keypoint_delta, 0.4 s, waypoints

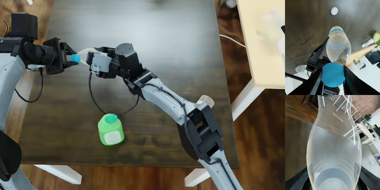R -169 728 524, -79 28 54, 26 -65 72, 61. L -225 656 468, 50 75 43, -15 -42 90, 31. Camera 883, 1 89 45, 100 -1 0

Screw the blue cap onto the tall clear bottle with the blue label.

R498505500501494501493509488 L511524518494507492492498512
